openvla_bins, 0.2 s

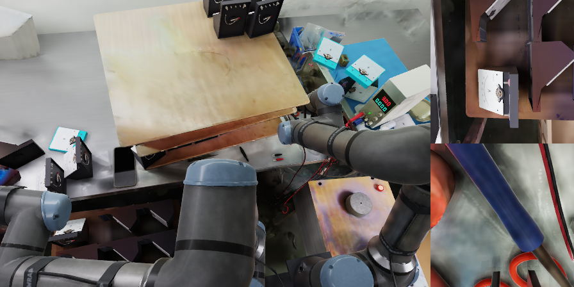R 357 -139 1236, -5 6 100, -99 -11 -4, 25. L -486 232 832, -10 42 90, 19 90 -39, 87. Camera 1027, 9 -45 -89

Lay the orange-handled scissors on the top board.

128 129 129 128 128 128 72 128 128 128 128 128 128 255
